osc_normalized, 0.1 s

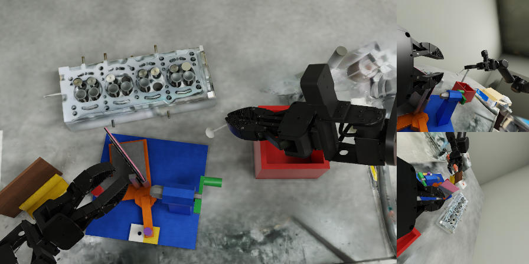R 415 -74 263, 37 78 -51, 79 -55 -26, 5. L 338 156 231, 60 -80 2, -37 -30 -88, 43. Camera 156 16 993, 32 -3 -95, -9 -100 0

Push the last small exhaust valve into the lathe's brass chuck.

[-0.089, 0.146, -0.005, 0.183, -0.056, 0.011, 1.00, 0.000, 0.000, 0.000, 0.000, 0.000, 0.000, 0.17]
